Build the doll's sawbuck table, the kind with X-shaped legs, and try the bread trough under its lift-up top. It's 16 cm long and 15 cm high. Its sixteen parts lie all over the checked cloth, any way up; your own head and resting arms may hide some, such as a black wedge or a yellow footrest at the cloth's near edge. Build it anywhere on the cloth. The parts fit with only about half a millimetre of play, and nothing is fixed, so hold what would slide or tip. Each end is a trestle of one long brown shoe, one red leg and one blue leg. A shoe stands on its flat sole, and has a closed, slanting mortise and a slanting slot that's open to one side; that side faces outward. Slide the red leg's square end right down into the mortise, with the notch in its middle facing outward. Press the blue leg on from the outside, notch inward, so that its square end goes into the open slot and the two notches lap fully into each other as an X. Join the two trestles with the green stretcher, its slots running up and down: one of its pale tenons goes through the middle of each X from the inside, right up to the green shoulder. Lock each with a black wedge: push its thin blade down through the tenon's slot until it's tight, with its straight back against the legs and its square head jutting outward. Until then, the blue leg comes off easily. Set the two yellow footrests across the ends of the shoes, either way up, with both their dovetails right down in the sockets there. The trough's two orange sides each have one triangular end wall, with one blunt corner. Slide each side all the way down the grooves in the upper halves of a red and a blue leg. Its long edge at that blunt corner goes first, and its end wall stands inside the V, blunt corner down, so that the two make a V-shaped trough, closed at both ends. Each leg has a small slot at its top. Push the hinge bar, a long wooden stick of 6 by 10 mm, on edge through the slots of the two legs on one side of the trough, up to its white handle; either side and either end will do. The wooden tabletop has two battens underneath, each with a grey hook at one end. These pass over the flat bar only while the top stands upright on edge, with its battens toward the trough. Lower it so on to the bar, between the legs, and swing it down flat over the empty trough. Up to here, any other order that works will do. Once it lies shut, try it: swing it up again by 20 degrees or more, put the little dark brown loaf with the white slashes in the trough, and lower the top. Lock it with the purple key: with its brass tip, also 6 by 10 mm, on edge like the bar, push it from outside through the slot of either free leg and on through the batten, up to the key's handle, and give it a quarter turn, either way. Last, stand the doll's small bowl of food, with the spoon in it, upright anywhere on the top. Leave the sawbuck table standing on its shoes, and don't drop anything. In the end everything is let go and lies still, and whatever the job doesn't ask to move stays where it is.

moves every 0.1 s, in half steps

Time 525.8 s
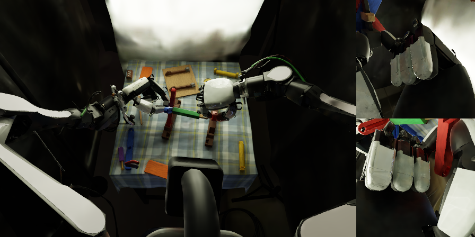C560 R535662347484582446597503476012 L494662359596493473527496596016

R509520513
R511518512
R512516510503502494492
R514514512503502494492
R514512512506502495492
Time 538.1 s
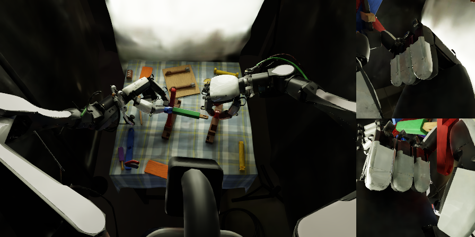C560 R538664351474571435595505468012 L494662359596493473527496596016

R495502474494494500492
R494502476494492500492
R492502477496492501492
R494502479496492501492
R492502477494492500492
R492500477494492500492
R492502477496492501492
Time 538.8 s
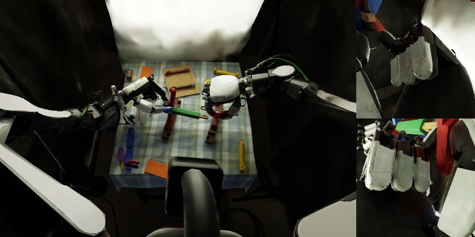C560 R538664351474572435594505468012 L494662359596493473527496596016

R494502479496492501492
R492502477493494501492
R492502477493494501492
R494502479494492500492
R494502479496492501492
R494502479496492501492
R495500483496496501492
R496498490
R497498494497498500492
R499498496
R500498500499498501492
R500496503501500501492
R501496504
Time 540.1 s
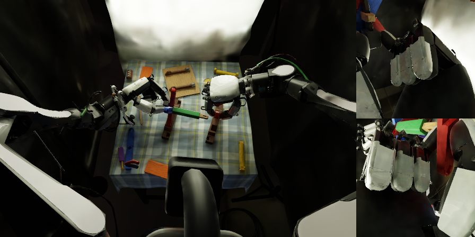C560 R538664351474572435595505468012 L494662359596493473527496596016

R500496503
R500496503
R500496503
R500496503
R500496503
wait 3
R500498503500502500518 L501498499
R499498501500502500518 L504496499
R499498501499500501515 L504496499500500503490
R493492493496500504509 L501496501
R494490500494500505507 L501496501500500503490
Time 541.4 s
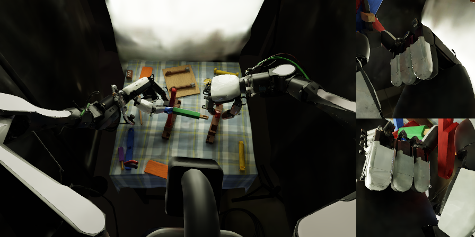C560 R539665353476574437595504468020 L494662359596495473527496596016

R496488504491498505505 L503496500
R500500511487498504505 L503496500503500503490
R498512516484498504505 L503496500
R497520517483498505500 L501496501
R494522517483498505500 L501496501
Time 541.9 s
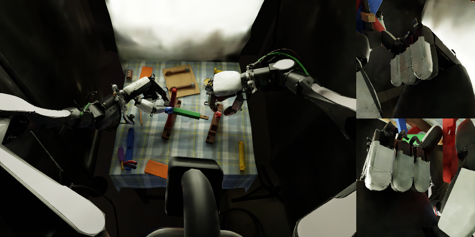C560 R542668358476570432595502468021 L495662359596497473527496596016

R493524512483498505500 L501496501
R488526508483498505500 L501496501
R486516500487498504500 L501496501
R484514498487498504500 L501496501
R487512498487498504500 L501496501
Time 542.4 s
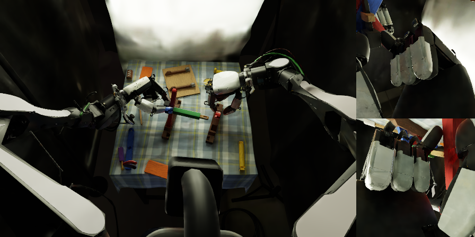C560 R543673362476564427595500468021 L495662359596497473527496596016

R489514500490498504500
R489510497490498504500
R488508493490498504500
R488508493491498505500
R488510493491498505500
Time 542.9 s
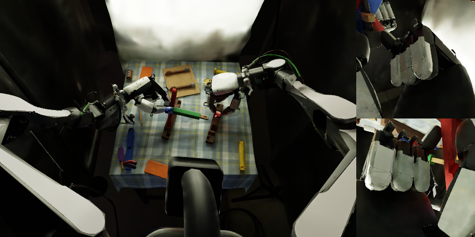C560 R543677363476561425595498469021 L495662359596497473527496596016

R489508491490498504500
R488502490493500504500
R486496491494500505500
R489494491494500505500
R492494491496500504500
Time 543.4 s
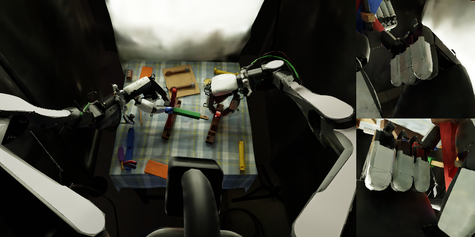C560 R542679363476560424595498469021 L495662359596497473527496596016

R489494491496498504500
R490492490496498504500
R492492491496500504500
R492492491496500504500
R489494491496498504500
R489494491494498505500
R489492491494500505500
R490492493496500504500
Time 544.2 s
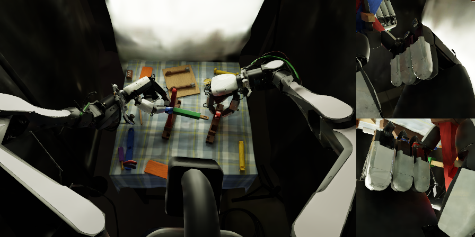C560 R542679362476560424595498469021 L495662359596497473527496596016

R492492491
R492492491494500508500
R490490490493502512500
R490492490493502510500
R493494493494500505500
R490492493496498504500
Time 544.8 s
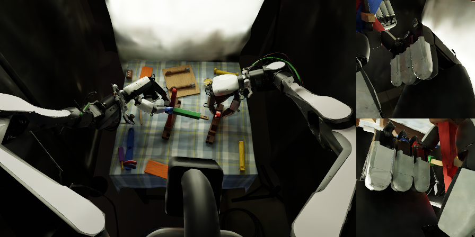C560 R543679362474558423595500468021 L495662359596497473527496596016

R490492493496500504500
R490492493496500504500
R490492493497500506500
R490492493497498506500
R489492491494498505500
R488492493494500505500
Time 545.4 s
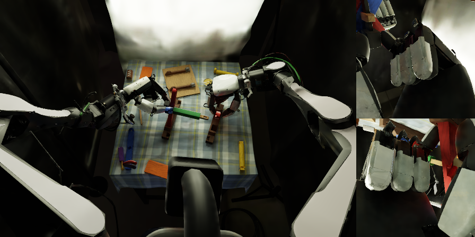C560 R543679362474558423595500468021 L495662359596497473527496596016

R489492494496500504500
R490492493496500504500
R490492493497500506500
R490492493497500506500
R489492491496500504500
R489492491496500504500
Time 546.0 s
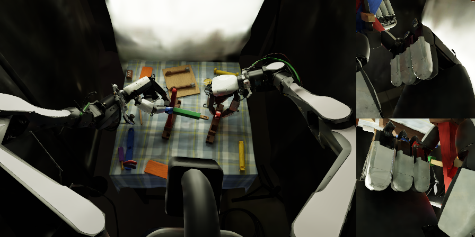C560 R542679362474558423595500468021 L495662359596497473527496596016

R490490493494500505500
R490490493494498505500
R489492494496498504500
R490492495
R489492494497500506477
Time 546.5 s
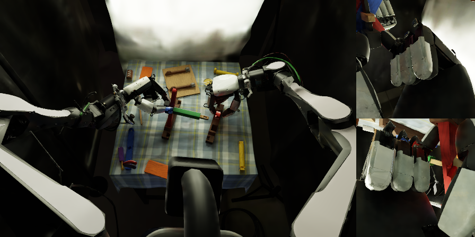C560 R543679362474558423595500469018 L495662359596497473527496596016

R490492493497500506477
R490492493496500504487
R490492493496500504490
R490494493496500504490
R490494493496500504490
R490492493
R490492493
R489494494
R488494493496498504490
R490492493
R489492491496500504490
R490494493
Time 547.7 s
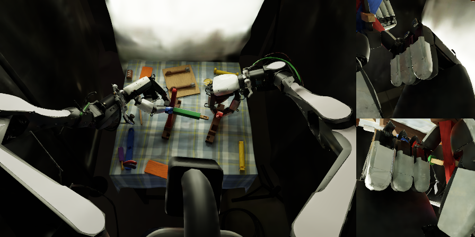C560 R543678362474558423595500468013 L495662359596497473527496596016

R490492493
R490492493496498504490
R490494493496498504490
R490494493496500504490
R489492494496500504490
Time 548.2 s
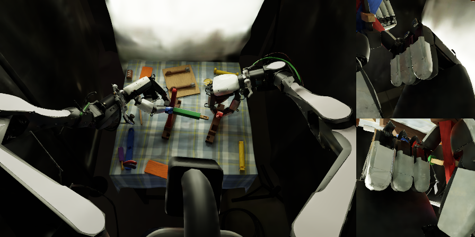C560 R543678362474558423595500468013 L495662359596497473527496596016

R490492493496500504490
R483490488496498504490
R476488484497496503490
R471488478497494503490
R468488475496494504490
R475488479494496505490
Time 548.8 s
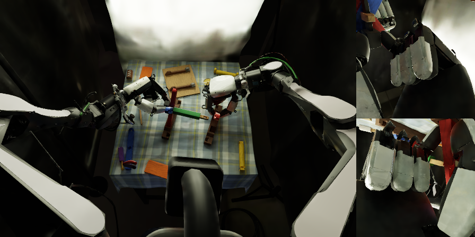C560 R540678360477559423595499470013 L495662359596497473527496596016

R477488481496496504491
R477488481494496503491
R477490481494496503491
R475490479496496504491
R475488479494496505491
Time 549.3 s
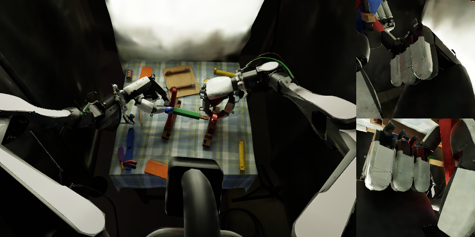C560 R538678358479560423596497472013 L495662359596497473527496596016

R475488479494496505491
R481490482496496504491
R483490485496498504491
R486490488494498505491
R488490490494498505491
